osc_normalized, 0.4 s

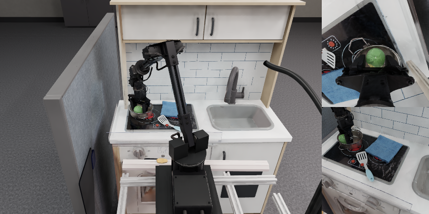R 328 160 36, 5 -4 -100, 47 88 -1, 43. Camera -529 77 576, 85 0 -53, 0 -100 1

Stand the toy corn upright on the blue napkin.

[-0.008, 0.013, 0.020, 0.014, -0.013, 0.015, -0.40]
